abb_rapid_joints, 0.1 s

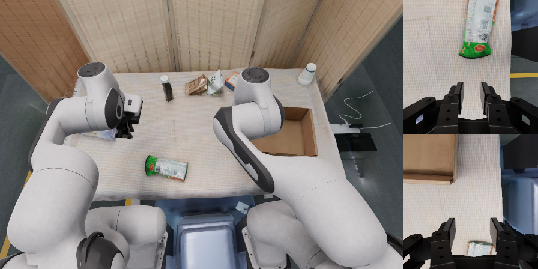R joints 7 -43 13 -154 10 111 62, 300 -130 316, -2 1 -100, -100 8 2, 40. L joints 0 -37 5 -152 1 113 53, 339 273 310, -2 -4 -100, -100 9 2, 21. Camera -106 22 1108, 47 -2 -88, -4 -100 0
T_ROB_R: MoveAbsJ [6.9,-42.5,12.7,-153.7,9.9,110.8,62.1], vmax, fine, tool0;
T_ROB_R: g_MoveTo 40.1;
T_ROB_L: MoveAbsJ [0.2,-37.3,5.1,-151.9,1.1,113.1,53.3], vmax, fine, tool0;
T_ROB_L: g_MoveTo 21.4;

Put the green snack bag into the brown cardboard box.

T_ROB_R: MoveAbsJ [9.2,-41.6,17.7,-155.2,15.2,112.6,69.8], vmax, fine, tool0;
T_ROB_R: g_MoveTo 40.0;
T_ROB_L: MoveAbsJ [0.3,-33.3,6.8,-151.3,2.2,114.9,57.0], vmax, fine, tool0;
T_ROB_L: g_MoveTo 21.3;
